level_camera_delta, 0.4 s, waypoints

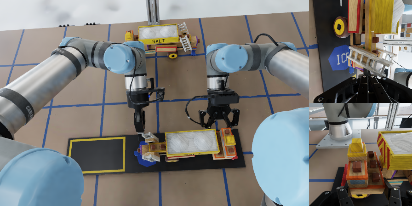R 194 728 177, 3 53 -85, -100 0 -3, 65. L -85 694 166, 5 55 -83, 3 -83 -55, 0. Camera 807, -5 92 40, 100 6 0

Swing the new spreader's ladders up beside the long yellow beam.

R500500500500500500459 L521481502501500500501
